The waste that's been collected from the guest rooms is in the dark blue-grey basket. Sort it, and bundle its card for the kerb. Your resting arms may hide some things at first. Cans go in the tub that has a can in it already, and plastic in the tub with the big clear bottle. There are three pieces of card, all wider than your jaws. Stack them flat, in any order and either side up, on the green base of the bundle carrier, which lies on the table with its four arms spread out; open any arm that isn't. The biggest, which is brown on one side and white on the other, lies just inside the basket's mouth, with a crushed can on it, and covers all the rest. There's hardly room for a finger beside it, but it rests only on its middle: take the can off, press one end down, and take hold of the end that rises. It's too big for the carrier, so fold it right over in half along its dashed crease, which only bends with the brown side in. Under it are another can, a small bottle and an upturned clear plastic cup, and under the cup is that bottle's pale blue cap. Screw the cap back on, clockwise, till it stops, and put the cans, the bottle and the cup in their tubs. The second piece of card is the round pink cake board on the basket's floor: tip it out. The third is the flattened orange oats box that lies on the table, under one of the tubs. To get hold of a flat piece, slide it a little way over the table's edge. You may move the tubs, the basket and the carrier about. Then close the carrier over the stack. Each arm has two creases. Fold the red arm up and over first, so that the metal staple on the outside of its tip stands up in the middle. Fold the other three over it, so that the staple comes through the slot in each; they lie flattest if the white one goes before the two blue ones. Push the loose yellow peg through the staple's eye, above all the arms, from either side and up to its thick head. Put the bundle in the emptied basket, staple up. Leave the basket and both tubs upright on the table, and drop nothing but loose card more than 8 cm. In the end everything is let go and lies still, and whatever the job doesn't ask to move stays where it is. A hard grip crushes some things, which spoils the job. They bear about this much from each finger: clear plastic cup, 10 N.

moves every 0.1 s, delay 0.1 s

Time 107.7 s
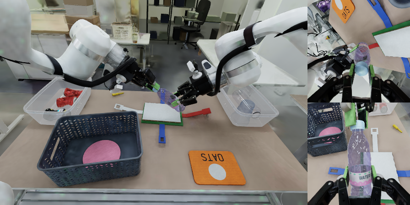C538 R526604388419558499499500600050e606506289 L509588388577564500450561561030e416508284

hold
L500501499517515500490
L501501499535529500490
L501502500539532500490
L502503500539533500490
L501502501539533500490
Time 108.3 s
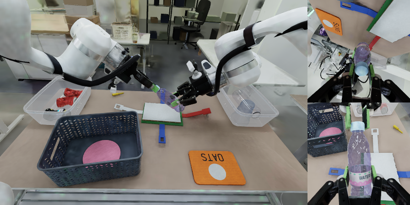C538 R525604387418558499499500600050e606506289 L509588387577564500484520597030e416508284

R502501501 L502503502539533499490
R502502501 L502503502540532499490
R501502501 L503504501540532500490
L503504500540533500490
L503504500539533500490
